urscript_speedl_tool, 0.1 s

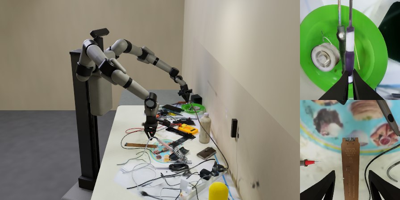R 7 762 1474, 0 100 0, -14 0 -99, 47. L 288 764 2048, 25 94 -25, -90 31 30, 6. Camera 827, 0 34 94, 100 0 0

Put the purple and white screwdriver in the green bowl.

speedl(in_tool([0.000, 0.000, 0.000, 0.00, 0.00, 0.00]), a=5) # right
rq_move(120) # right
speedl(in_tool([-0.037, 0.009, -0.004, 0.07, 0.04, -0.19]), a=5) # left
rq_move(255) # left
